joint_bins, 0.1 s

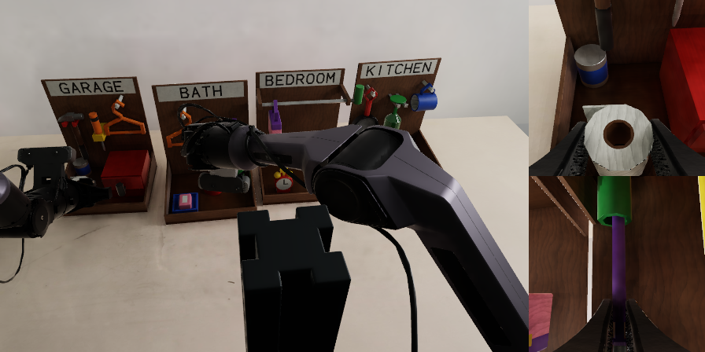R joints 39 139 -110 -68 51 -84, 519 7 128, 85 -17 -49, 20 98 0, 8. L joints 1 120 -46 6 -40 -3, 477 320 46, 86 0 -50, 0 -100 0, 42. Camera -132 -8 579, 76 -5 -65, -7 -100 0

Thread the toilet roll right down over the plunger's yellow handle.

128 128 128 128 128 128 0 127 126 128 126 132 128 77
